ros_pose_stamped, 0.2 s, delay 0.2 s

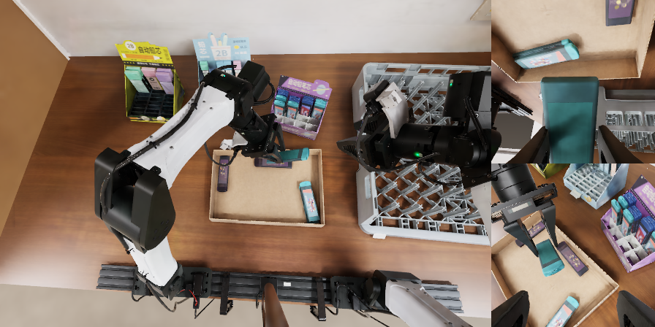R 287 -147 289, 42 66 -62, 76 -63 -16, 60. L 302 -12 157, -20 -55 -81, 97 -21 -9, 30. Camera 40 10 750, 37 9 -93, 5 -100 -7
right_pose: {position: {x: 0.2869, y: -0.1470, z: 0.2891}, orientation: {x: -0.828, y: -0.350, z: -0.361, w: 0.248}}
right_gripper: {position: 0.0601}
left_pose: {position: {x: 0.3016, y: -0.0116, z: 0.1573}, orientation: {x: 0.733, y: 0.606, z: -0.264, w: 0.158}}
left_gripper: {position: 0.0297}

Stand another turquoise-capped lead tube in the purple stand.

right_pose: {position: {x: 0.2763, y: -0.1373, z: 0.3041}, orientation: {x: -0.736, y: -0.463, z: -0.377, w: 0.319}}
right_gripper: {position: 0.0610}
left_pose: {position: {x: 0.2907, y: -0.0525, z: 0.1929}, orientation: {x: 0.709, y: 0.547, z: -0.390, w: 0.214}}
left_gripper: {position: 0.0188}
